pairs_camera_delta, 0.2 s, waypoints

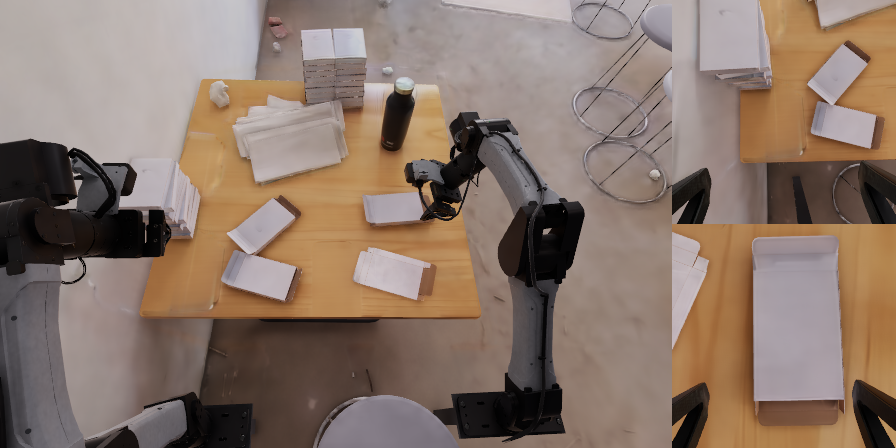R 210 -60 887, -51 47 72, -9 -86 50, 98. L -322 14 575, -3 1 100, 100 0 3, 98. Camera 818, 1 -49 -87

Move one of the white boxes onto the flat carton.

R: position x=-6 y=-4 z=+8 rotation rx=+0.0 ry=-1.8 rz=+0.5
